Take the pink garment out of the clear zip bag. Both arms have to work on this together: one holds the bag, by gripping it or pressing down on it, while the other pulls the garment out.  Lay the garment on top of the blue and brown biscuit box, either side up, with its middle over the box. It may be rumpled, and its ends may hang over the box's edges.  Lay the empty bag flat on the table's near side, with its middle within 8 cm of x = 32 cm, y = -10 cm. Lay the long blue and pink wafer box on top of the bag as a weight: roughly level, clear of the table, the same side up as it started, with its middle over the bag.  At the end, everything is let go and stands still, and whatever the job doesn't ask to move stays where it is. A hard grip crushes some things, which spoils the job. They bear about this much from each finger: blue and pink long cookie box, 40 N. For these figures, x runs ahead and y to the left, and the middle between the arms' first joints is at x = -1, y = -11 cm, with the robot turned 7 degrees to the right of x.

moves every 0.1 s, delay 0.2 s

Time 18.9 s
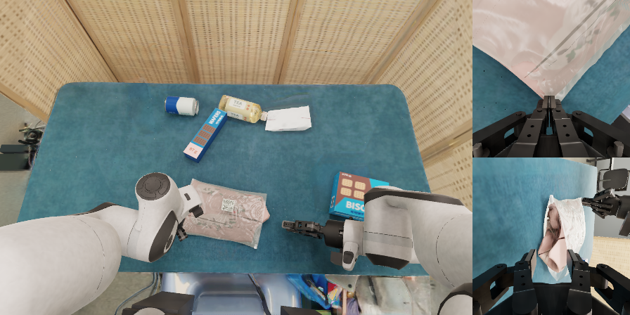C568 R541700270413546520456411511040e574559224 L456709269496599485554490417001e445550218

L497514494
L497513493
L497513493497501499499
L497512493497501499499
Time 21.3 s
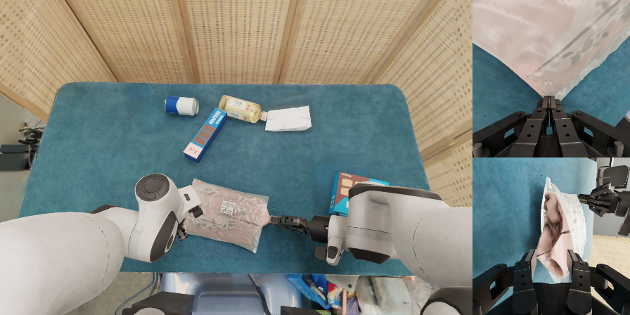C568 R532701273414545522456411511040e570559225 L456710269497599486553490416001e446551220

R485508506 L498511493
R486508506 L498511493
R489508505 L498511493
R492508505 L498511493
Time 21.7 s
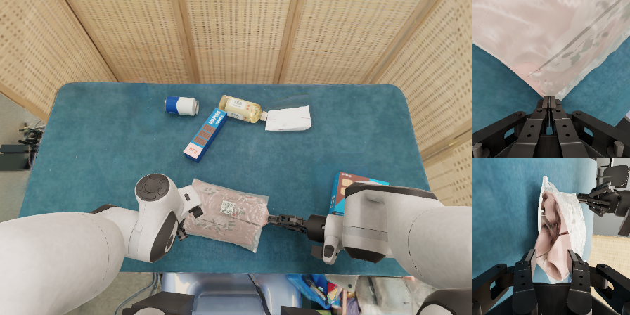C568 R529701274414545522456411511040e569559226 L456710269497599486553490416001e446551220

R495508504 L498511493
R495508504 L498511493
R495508504 L498511493
R495508504 L498511493
R496507504 L498511493
R496506503 L498511493
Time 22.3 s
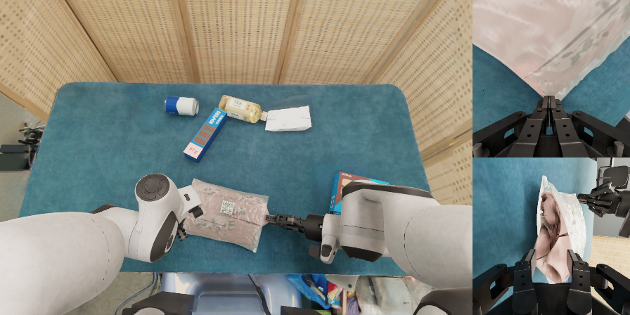C568 R528701274414545521456411510040e568560226 L456710269497599486553490416001e446551220

R498504502 L498511493
R499501501500500500460 L498511493
R500499500500500500460 L498511493
R501498500500500500463 L498511493
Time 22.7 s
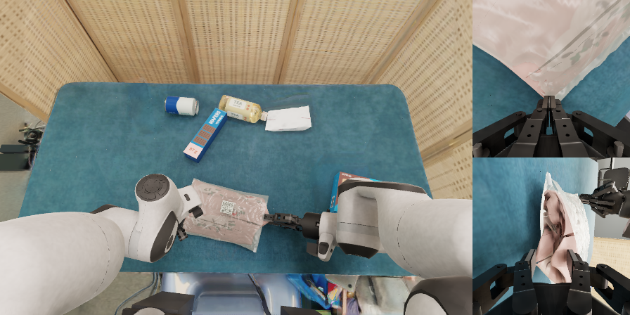C568 R527703275413546520456411511038e568561228 L456710269497599486553490416001e446551220

R501497499500500500472 L498510494
R501498499500500500481 L498510494
R501498499500500500489 L498510494
R501498499500500500490 L498510494
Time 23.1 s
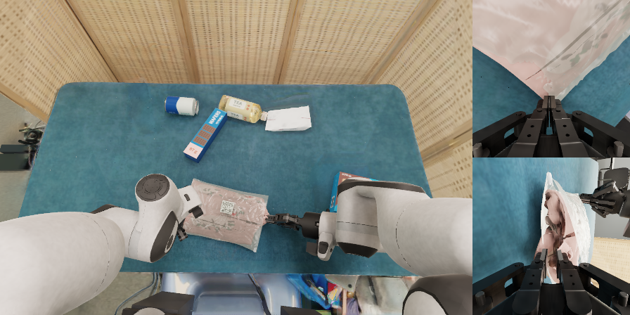C568 R527703276413546520456411511011e568562229 L456711269497599486553490416001e446551220

R501498499500500500490 L498510494
R501498499 L498510494
R501498499 L498510494
R501498499 L498510494
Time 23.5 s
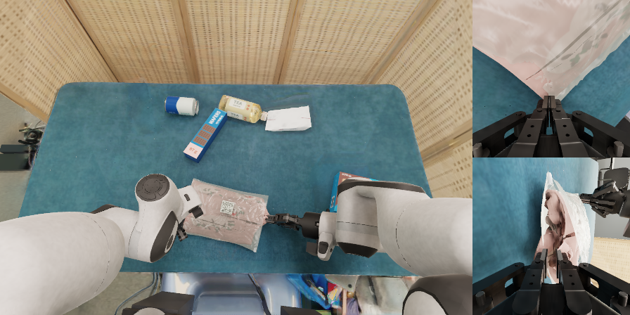C568 R527703276413546520456411511010e568562229 L456711269497599486553490416001e446551220

R501498499 L498510494
R501498499 L498510494
R501498499 L498510494
R501498499 L498510494
R501498498 L498510494
R501499498 L498510494
L498510494
L498510494
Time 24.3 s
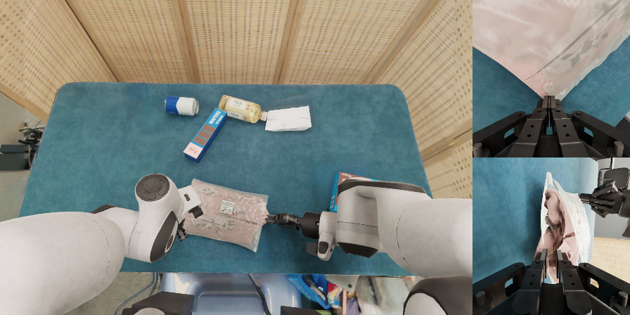C568 R527703276413546520456411510010e568561228 L456711269497599486553490416001e446551221

L498510494
L498510494
L498510494
L498510494
L498510494
L498510493
L498510493
L498510493
L498510493
R514496497 L498510493
R528492494 L498510493
R540488492 L498509493
R546484491 L498509493
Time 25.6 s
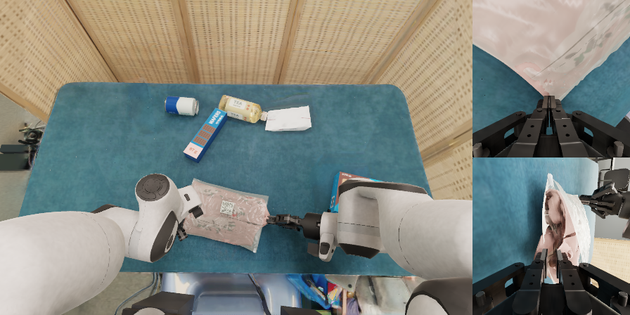C568 R528703275413546519455411511010e569561228 L456711269497599486553490416001e446551221

R533486493 L498509493
R530483493501502502490 L498509493
R529480492 L498508494
R529479492 L498508494
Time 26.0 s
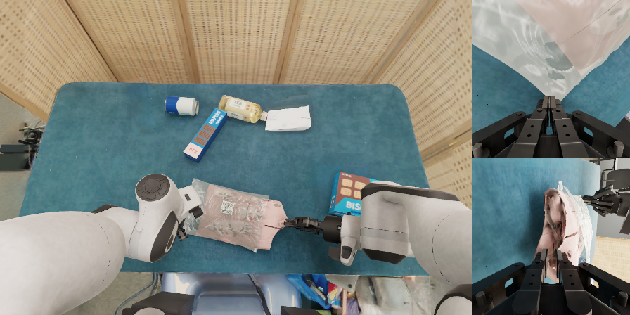C568 R542700272414548520454412511010e573559224 L456711269497599486553490416001e446551221

R533475492501501503490 L498507494
R536473492501501503490 L498507494
R536473492501501503490 L498505495
R536471494501500503490 L498504497
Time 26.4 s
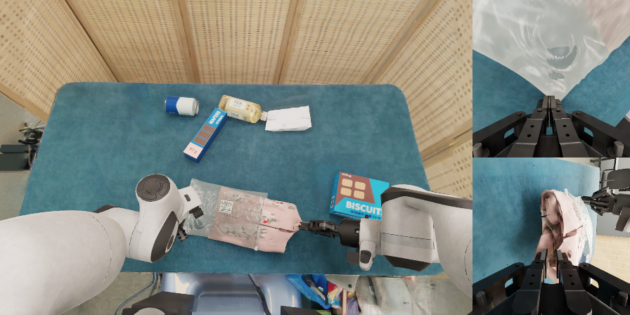C568 R552696269415548520453412511010e576557219 L456711268497599485553489416001e446551221

R537470496501500503490 L498502498
R534471499501500503490 L498502498
R532468506501499502490 L498501498
R531464511501498501490
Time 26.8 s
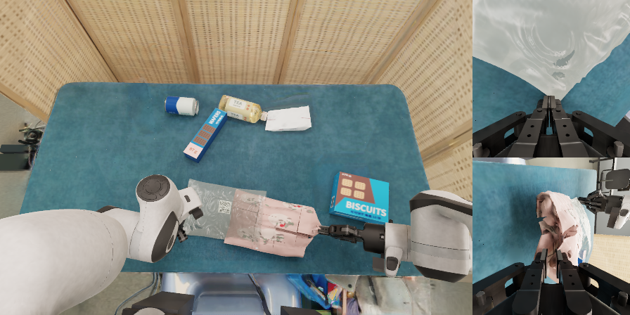C568 R564690266415548520453412512010e579554213 L456712268497599484553488416001e446551222

R524466513501497501490 L499498501
R520463519501494500490 L499498501
R517461523501492499490 L499498501
R514461525500491498490 L499498501
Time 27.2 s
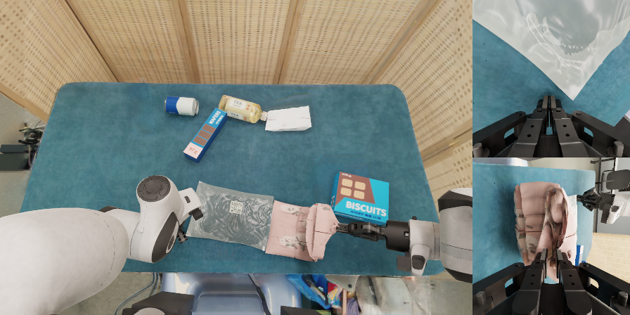C568 R575682267415549519452413511010e580552207 L456713267497599483553488416001e446552223

R512459530500490498490 L499497501
R508459532500490497490 L499495501
R505459535500489497490 L499494501
R500468528499491498490 L499494501
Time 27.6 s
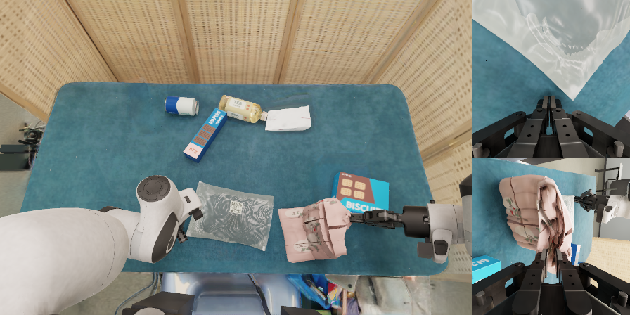C568 R581672273416553513448415507010e579551204 L456713267497599483553488416001e446552223

R499468529499491498490 L499492501
R500467529499491498490 L499490501
R502464532499490498490 L499488501
R500470528499491499490 L499488501
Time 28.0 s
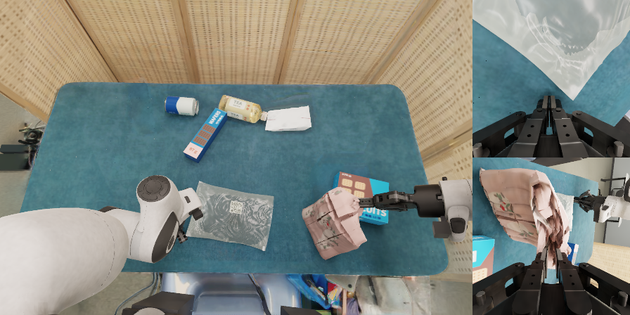C568 R584663281418557507443418504010e578551204 L456713267497599483553488416001e446552223

R501469529499490499490 L499485501
R501470531498490498490 L499482501
R503468535498489498490 L499478501
R501475530498490499490 L499478501
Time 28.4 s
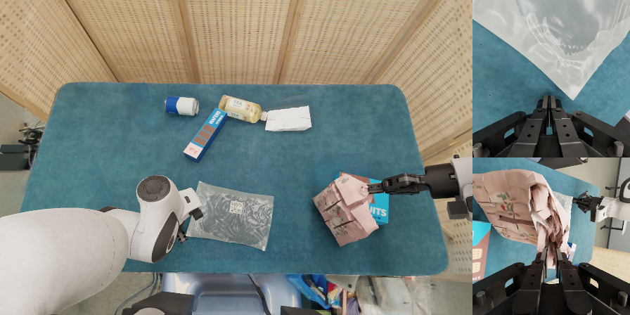C568 R586653288420561502439420499010e578551204 L456713267497599484553488416001e446551222

R498485522498492500490 L499465501
R495496514498494502490 L498452500
R493501509498496503490 L498441500
R492502506498496503490 L497447501
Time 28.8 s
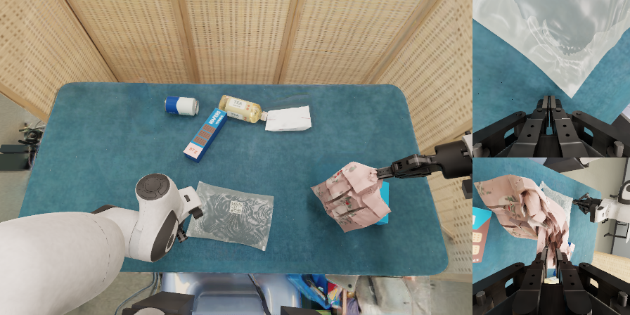C568 R589645294423564498436423496010e578552207 L456710267497598483553487416001e445550219

R492501506498496503490 L498447508502498501514
R492499506499496503490 L499449515502497501500
R493499506499497502490 L498458514502497502500
R495500506 L500468524502495502500
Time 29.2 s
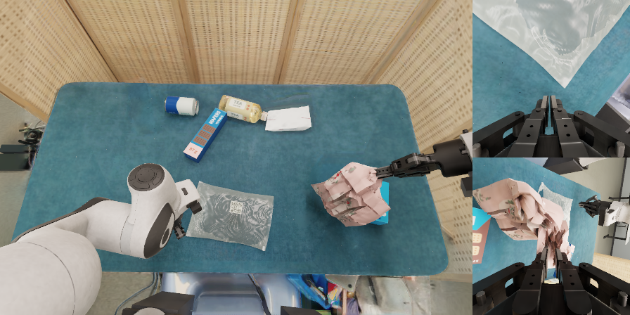C568 R588646294422563496437422496010e578552209 L457698269498599483553487416009e442547207

R497500504 L502477532502492502500
R499499502 L503483539502491502500
L505489544501490502512
L506493547501490502512
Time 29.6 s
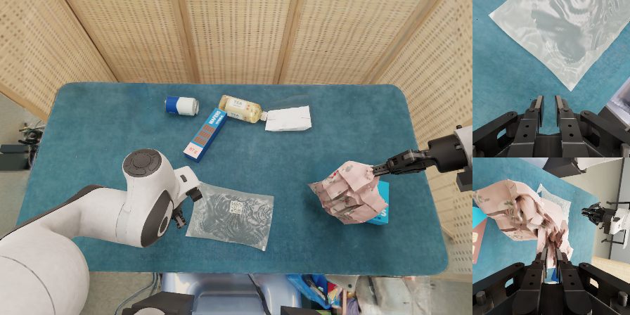C568 R587646296422562493438422495010e579553211 L458691277499599487557489418016e441547203

L508496549500489502509
L506496538500491502500
L506496539500491502511
L506495541500491502511
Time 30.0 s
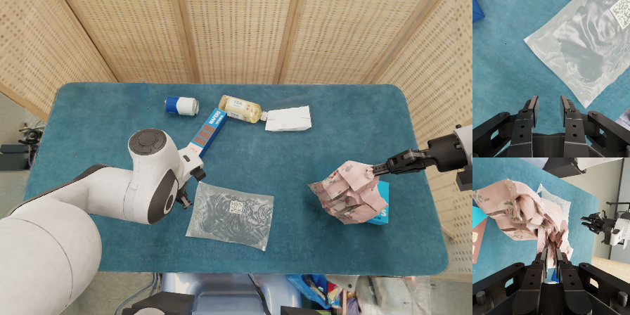C568 R587646296422562492438422495010e579554212 L461690290500599490563492423028e443548211

L507494547501490501508
L505493538501492501500
L505493539500491501511
L506493541500490501511
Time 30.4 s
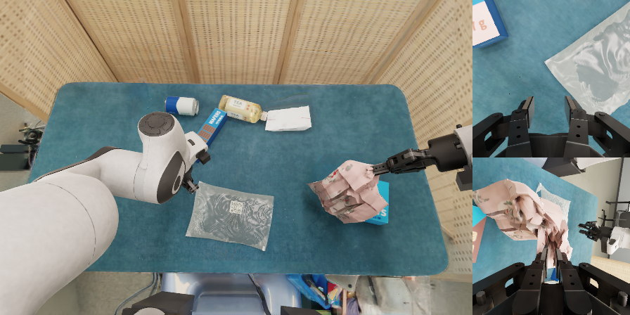C568 R587646296422562493438421495010e579554212 L463691301500600491568494427039e445551220

R499499498 L507491547501489501508
R499499498 L505491538500491501500
R499500499 L506491539500491501512
R499500499 L506491541500491501512
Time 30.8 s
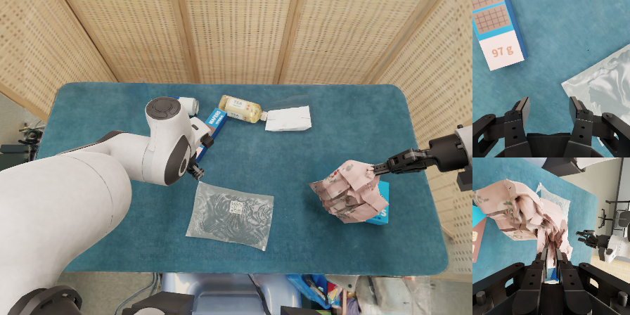C568 R587646296422562493438421496010e579554211 L466692313500600494573496432050e447554228

L507490547501490501508
L505489538500491500500
L506489540500491500511
L506489542500490501512
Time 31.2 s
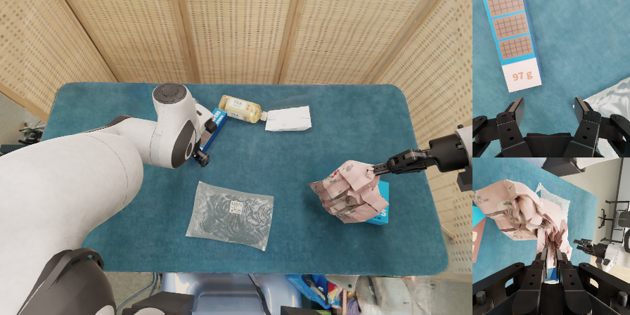C568 R587645296422562493438421496010e579553211 L468692324500600496577497437062e449558235

L506488546501490501510
L504487539501491501500
L504488536501492501511
L502487531500493501511
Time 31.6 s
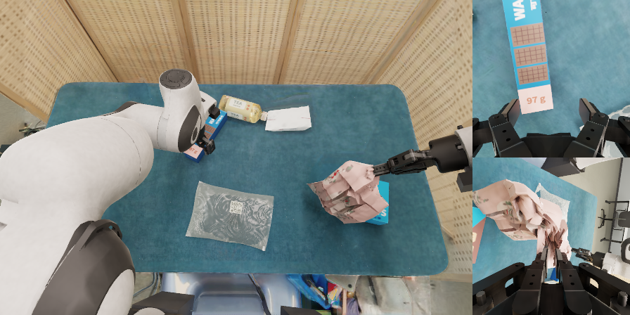C568 R587645296421562493439421496010e579553211 L471693335501600497582498442074e451562242

L502486529500493501508
L501485526500493501500
L500484522500494501500
L499484518500495501500
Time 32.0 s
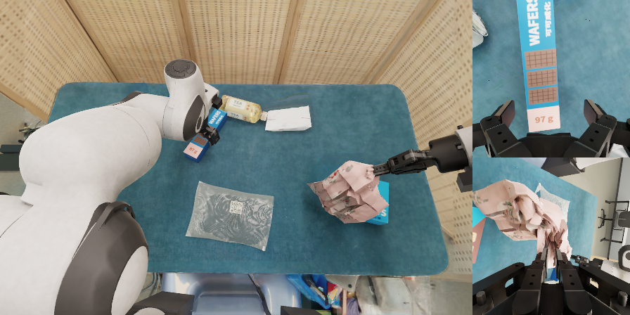C568 R587645296421562493439421496010e579553211 L473694343501600499584499446085e452566247

L499484516500495501500
L499483514500495501500
L499483514499495502500
L499483514499495502500
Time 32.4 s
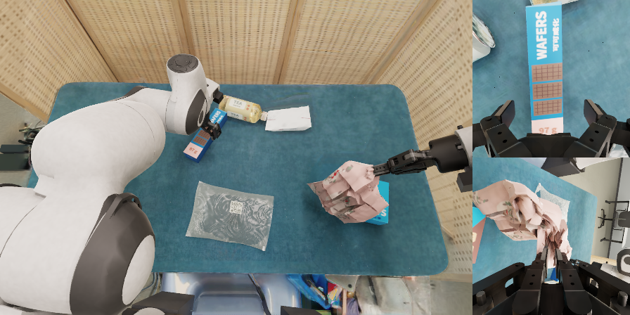C568 R587645296421562493439421496010e579553211 L474694347501600500586499448085e453569250

L498482511500496502500
L497482509500497501500
L496482505500497501500
L496482504499497501500
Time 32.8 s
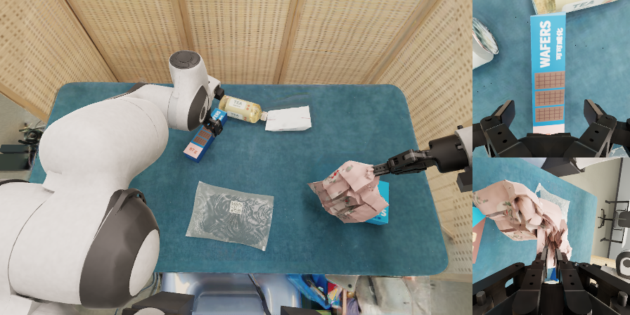C568 R587645296421562493439421496010e579553211 L474695350501600500586499450085e453570251

L496482504499497501500
L496482504499497501500
L496483503
L498487501
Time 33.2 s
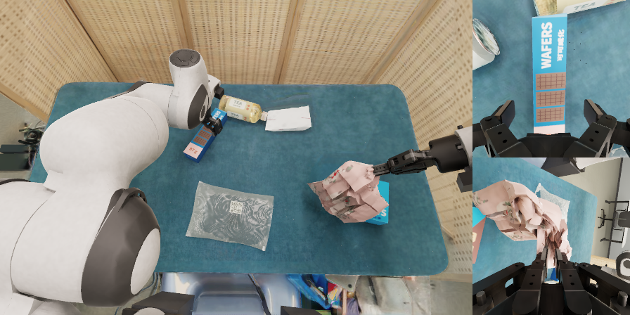C568 R587645296421562493439421496010e579553211 L474694351501600499587499451085e453571251

L499491498
L500495496
L500498496
L499500496
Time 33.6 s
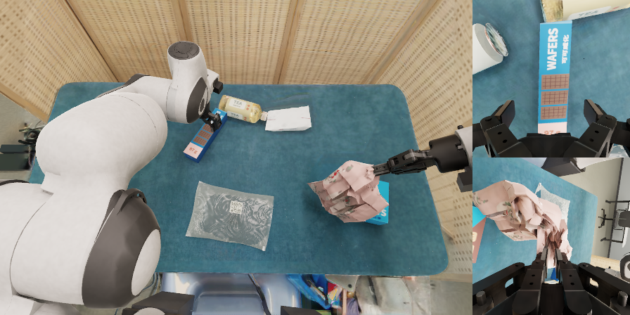C568 R587645296422562494438421496010e579553211 L473691352500600499588499452085e454570251

L499501496
L499501497
L499501497
L499500497
hold
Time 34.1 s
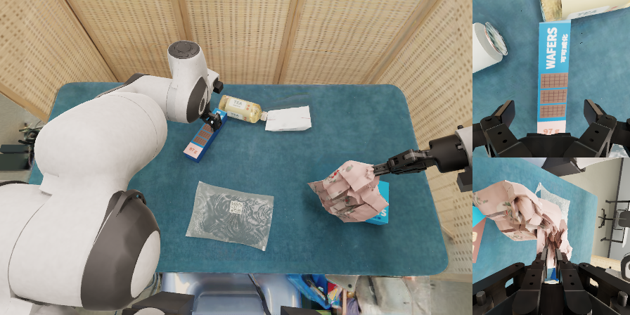C568 R587645296422562494438421496010e579553211 L473690352500600499588499452085e454570251

hold
hold
hold
L500501502
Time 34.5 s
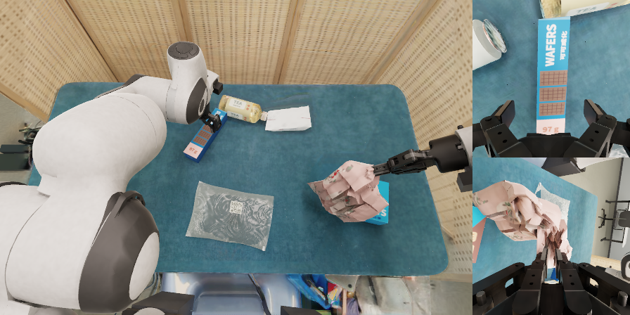C568 R587645296422562494438421496010e579553211 L473690351500600498588499452085e453569250

L500501502
L500501502
L500501502
L500501502
R492501488 L504516504501502500500
R485502477 L507530505501503500500
R485502478 L507530505501503500500
R487507476 L507538505500503500500
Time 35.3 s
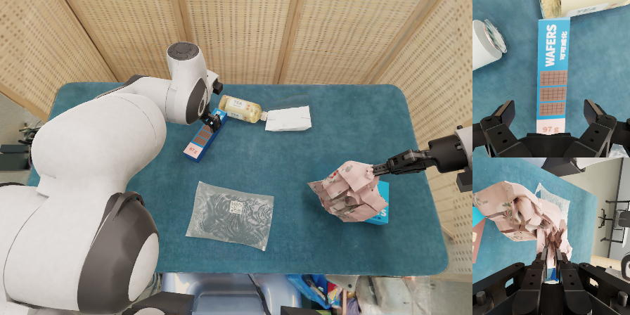C568 R586646295421562493439421496010e578553210 L473691351500600499588499452085e454570250

R491512478 L506541506500503500500
R502524485 L505542506
R511535493 L504544507
R513530497 L504534507
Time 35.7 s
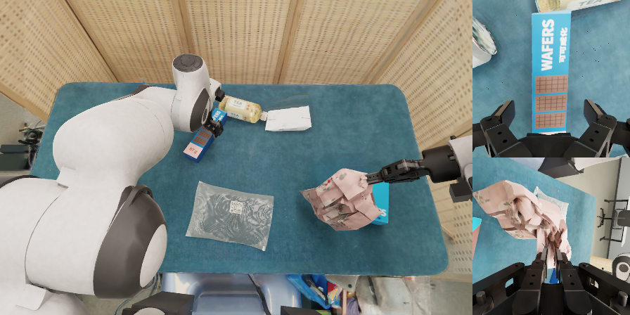C568 R583648291421561494439421497010e577552207 L474700351500600499587500452085e455573253

R524530504501494496491 L505522508500503500493
R533530509502489493491 L505511509500503499493
R537526512502487492491 L506505510
R542527516502485490491 L506503510501502499486
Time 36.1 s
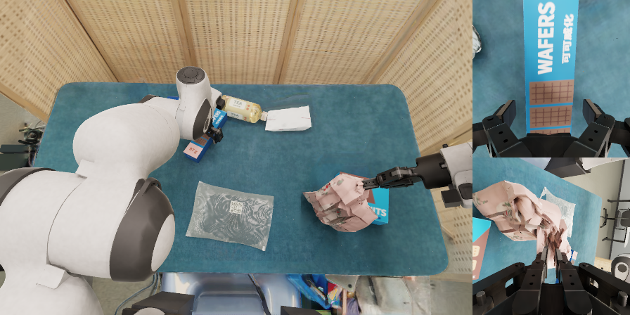C568 R585656290422563494437422495010e578553210 L474709350499600499587500451080e456577257

R546528518501484490491 L506503509500502499486
R545527517501485490491 L505505508500502499489
R547530517501484490491 L503505506500501500478
R548533516501483489491 L501505503499500500479
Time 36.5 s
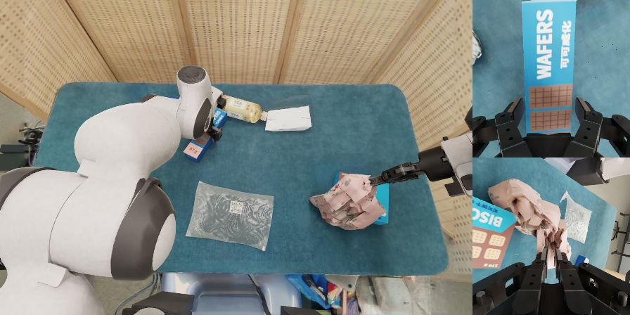C568 R594662294429570488432428485010e580557217 L475708351500600500587500450064e456578257

R545532514500484489491 L499503501499500500483
R545536514500486491491 L499500500499500500460
R545537514499488493491 L499501498499500500460
R540533512499490495491 L499501498499500500460
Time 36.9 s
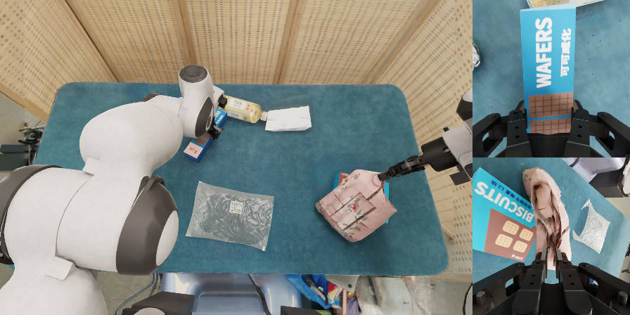C568 R604668299438577482427436475010e583562226 L476709353500600500586500449042e456579258

R541535512499492496491 L499501498499500500460
R541537512499494498491 L499501498499500500460
R535531510499495498491 L499501498
R535533510498496499491 L499501498
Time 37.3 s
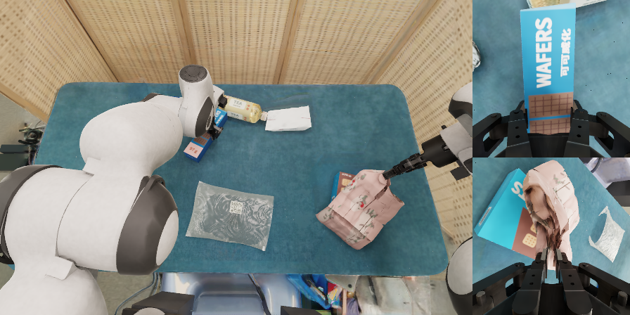C568 R613677303443580479426439470009e586568233 L476709353500600500586500449041e456579258

R533532511498496499491 L499501498
R531530511499496500491 L499501498
R524523508499496500491 L499501498
R521520506499497500491 L499501498
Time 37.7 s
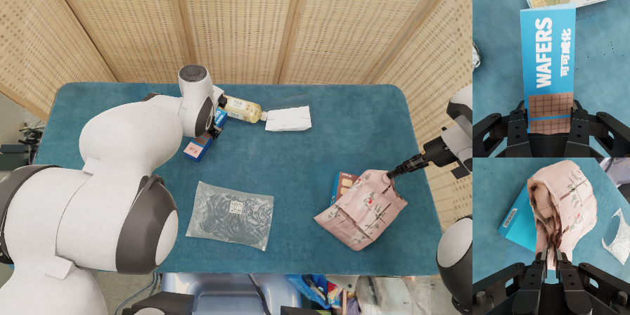C568 R620685306445580478426440469009e590575238 L476709353500600500586500449041e456579258

R519517506499497501491 L499501498
R517516505499497501491 L499501498
R517516504499497501491 L499501498
R515516503499497501491 L499501498
